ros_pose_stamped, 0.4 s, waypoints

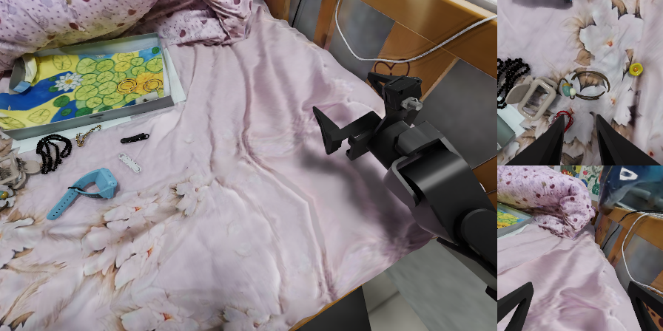R 492 -131 140, 91 42 -5, 41 -85 33, 99. L 351 512 80, -1 -22 -98, -95 31 -6, 33. Base. Camera 218 27 401, 48 0 -87, 0 -100 0
right_pose: {position: {x: 0.4922, y: -0.1307, z: 0.1403}, orientation: {x: -0.672, y: -0.271, z: -0.688, w: 0.032}}
right_gripper: {position: 0.0993}
left_pose: {position: {x: 0.3514, y: 0.5116, z: 0.0799}, orientation: {x: 0.582, y: -0.806, z: 0.088, w: 0.069}}
left_gripper: {position: 0.0331}
base: {forward: 0.0000, left: 0.0000, turn_left: 0.000}

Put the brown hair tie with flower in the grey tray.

right_pose: {position: {x: 0.4925, y: -0.1309, z: 0.1400}, orientation: {x: -0.672, y: -0.271, z: -0.688, w: 0.033}}
left_pose: {position: {x: 0.3212, y: 0.5080, z: 0.0485}, orientation: {x: 0.563, y: -0.817, z: 0.094, w: 0.084}}
left_gripper: {position: 0.0337}
base: {forward: 0.0000, left: 0.0000, turn_left: 0.003}
